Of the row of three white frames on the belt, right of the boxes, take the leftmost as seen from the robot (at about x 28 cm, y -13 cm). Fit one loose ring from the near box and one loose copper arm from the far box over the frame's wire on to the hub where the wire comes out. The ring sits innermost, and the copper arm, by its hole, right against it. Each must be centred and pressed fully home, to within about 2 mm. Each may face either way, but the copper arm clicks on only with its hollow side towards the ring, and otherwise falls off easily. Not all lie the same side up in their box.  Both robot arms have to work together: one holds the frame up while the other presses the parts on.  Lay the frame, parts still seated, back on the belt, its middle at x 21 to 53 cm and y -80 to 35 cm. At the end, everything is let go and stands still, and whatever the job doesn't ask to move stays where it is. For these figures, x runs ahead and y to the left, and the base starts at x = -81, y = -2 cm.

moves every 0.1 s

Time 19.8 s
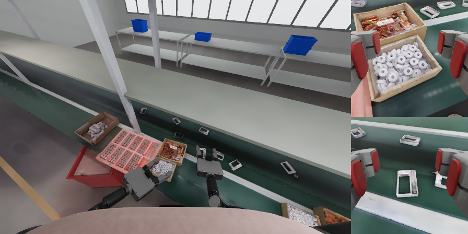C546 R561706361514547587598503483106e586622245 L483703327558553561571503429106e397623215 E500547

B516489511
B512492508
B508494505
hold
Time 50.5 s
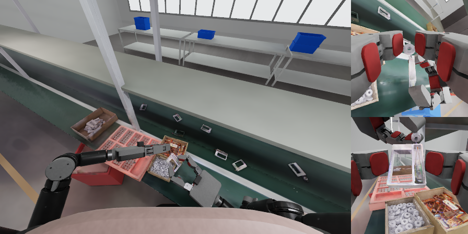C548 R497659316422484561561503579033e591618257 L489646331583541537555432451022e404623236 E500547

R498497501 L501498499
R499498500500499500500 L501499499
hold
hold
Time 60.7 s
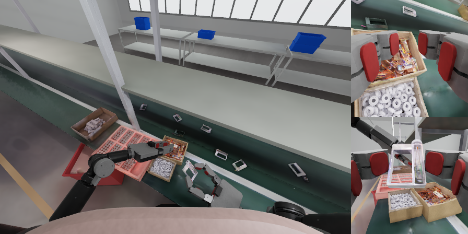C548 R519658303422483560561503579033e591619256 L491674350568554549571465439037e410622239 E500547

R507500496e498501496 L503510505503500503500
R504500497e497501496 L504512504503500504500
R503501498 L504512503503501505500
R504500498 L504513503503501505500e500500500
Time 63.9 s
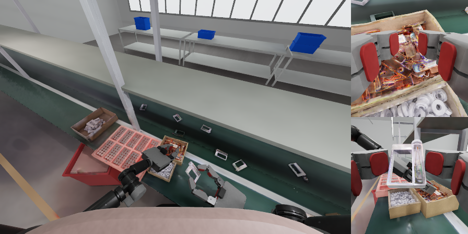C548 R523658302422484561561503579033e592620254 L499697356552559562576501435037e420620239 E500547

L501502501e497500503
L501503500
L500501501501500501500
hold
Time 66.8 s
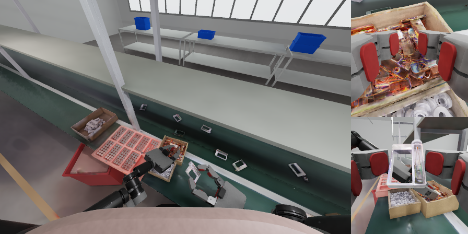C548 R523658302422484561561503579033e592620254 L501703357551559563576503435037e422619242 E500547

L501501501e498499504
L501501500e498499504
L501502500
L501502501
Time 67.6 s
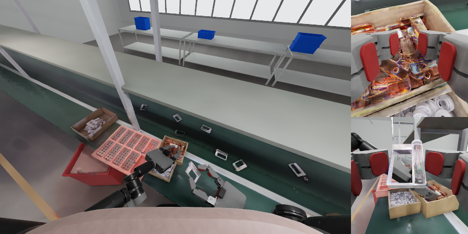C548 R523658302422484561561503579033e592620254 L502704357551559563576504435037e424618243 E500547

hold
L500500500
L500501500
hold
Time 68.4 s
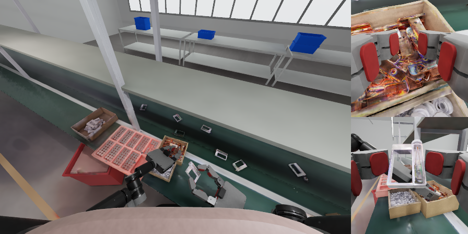C548 R523658302422484561561503579033e592620254 L502705357551558563576503435038e426616244 E500547

L500502500
hold
hold
L500500500
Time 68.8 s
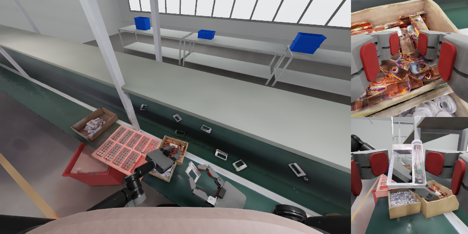C548 R523658302422484561561503579033e592620254 L502705357551558563576503435037e427616244 E500547

hold
hold
hold
L500500500
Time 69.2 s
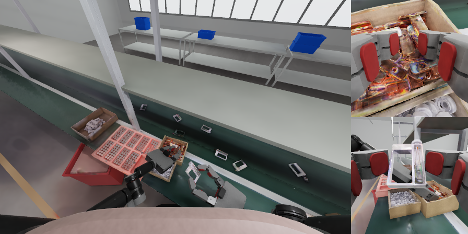C548 R523658302422484561561503579033e592620254 L502705357551558563576503435037e427616245 E500547

L500501501
L501501501500500500484
L501500501500500500484
hold
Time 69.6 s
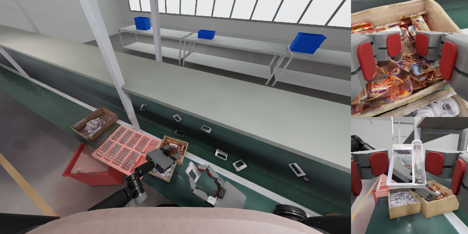C548 R523658302422484561561503579033e592620254 L502706358551558563576504435021e429614245 E500547

hold
hold
hold
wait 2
L500499500500500500514
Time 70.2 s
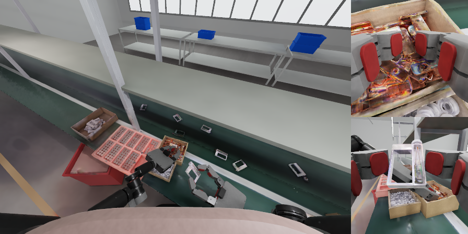C548 R523658302422484561561503579033e592620254 L502706358551558563576504435027e429615245 E500547

L500498500500500500514
L500497500
L500497500
L500498500
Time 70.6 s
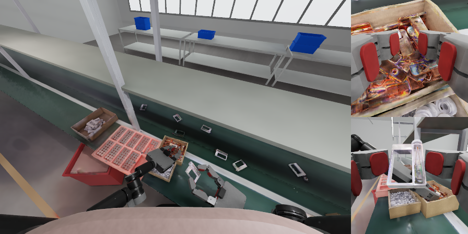C548 R523658302422484561561503579033e592620254 L502705358551558563576504435036e427616245 E500547

hold
L501499500
L501499501
L501499502
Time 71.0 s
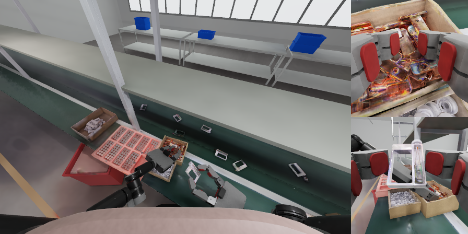C548 R523658302422484561561503579033e592620254 L502705358551559563576504435036e427616245 E500547

L501499503
L501499503
L501499502
L501499502
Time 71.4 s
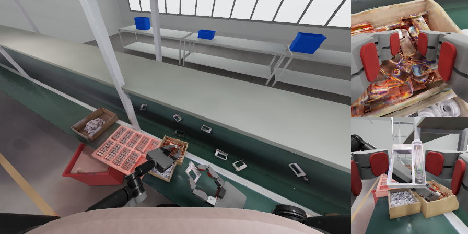C548 R523658302422484561561503579033e592620254 L502705359551559563576504435036e428615246 E500547

L501499503
L501499503499500499500
L500499503e497500504
L500499502
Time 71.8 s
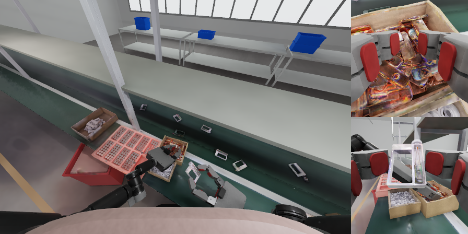C548 R523658302422484561561503579033e592620254 L503705360552559562576503435036e428614248 E500547

L501499502
hold
hold
hold
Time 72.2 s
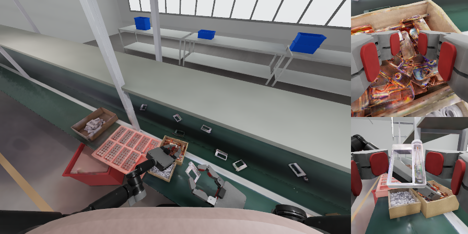C548 R523658302422484561561503579033e592620254 L503705360552559562576503435036e428614248 E500547

hold
L499499501
L499499501
L499498501
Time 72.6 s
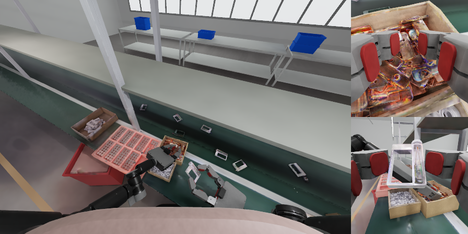C548 R523658302422484561561503579033e592620254 L503705360552558562576502435036e428614249 E500547

L498499502
L498499501
L498499501
L498498502
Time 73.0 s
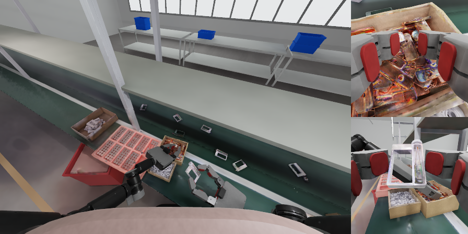C548 R523658302422484561561503579033e592620254 L502704361552558563576503435036e426615249 E500547

L498499501
L498500501
L498500501
L498500501
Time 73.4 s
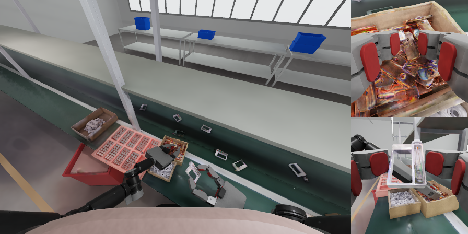C548 R523658302422484561561503579033e592620254 L501705361552559562576503435036e425615249 E500547

hold
hold
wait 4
L501500500
L501501500
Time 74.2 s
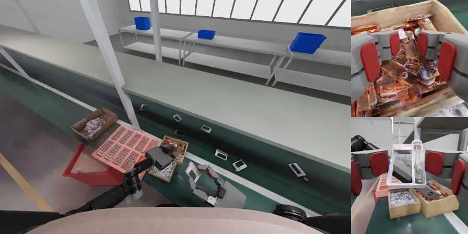C548 R523658302422484561561503579033e592620254 L501705361552559562576503435036e425615249 E500547

hold
hold
hold
hold
hold
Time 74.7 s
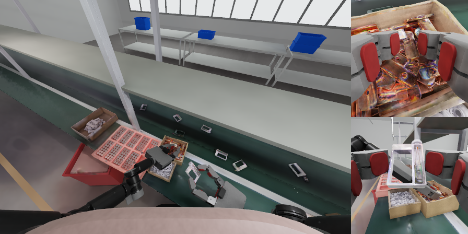C548 R523658302422484561561503579033e592620254 L501705361552559563576503435036e426615250 E500547

L500501500500500500485
L500501500500500500485
L501501500
hold
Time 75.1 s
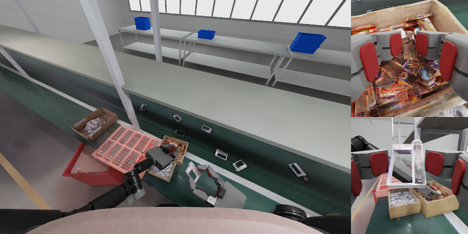C548 R523658302422484561561503579033e592620254 L501706361552558563576503435022e427614250 E500547

L500501500
L501501500
hold
hold
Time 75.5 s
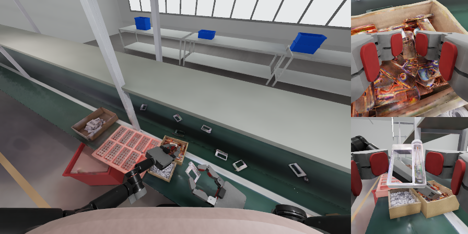C548 R523658302422484561561503579033e592620254 L502706362552558563576502435021e429613250 E500547

hold
hold
hold
hold
hold
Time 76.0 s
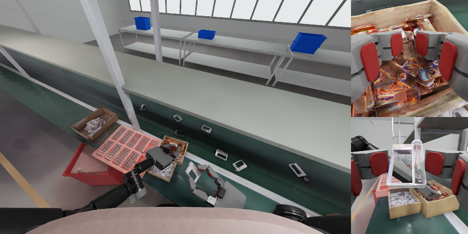C548 R523658302422484561561503579033e592620254 L502706362552558563576502435021e429613250 E500547

hold
L501499499
L500498498
L501497497
L503496496
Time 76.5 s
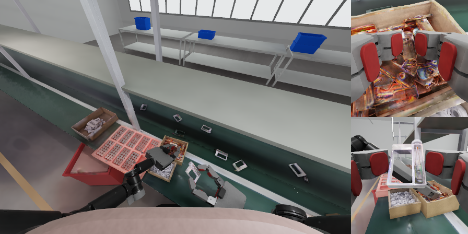C548 R523658302422484561561503579033e592620254 L502705361552559563576502435021e426615249 E500547

L504493497
L504490497
L503486497
L502483497
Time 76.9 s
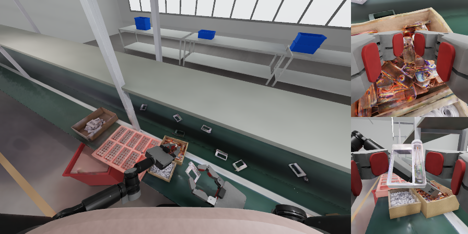C548 R523658302422484561561503579033e592620254 L502700360551559563577502436021e415619251 E500547

L503482496
L502482498
L502485499
L501489499
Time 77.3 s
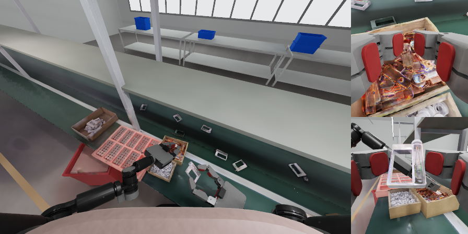C548 R523658302422484561561503579033e592620254 L502694360551559563576502435021e407619254 E500547

L501494499
L501498499
hold
hold
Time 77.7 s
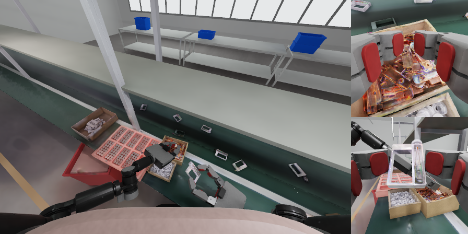C548 R523658302422484561561503579033e592620254 L502694360551559563576502435021e406619254 E500547

L500502500500499500513
L499505500500499500513
L499506499500499500500
L499506500500498500500
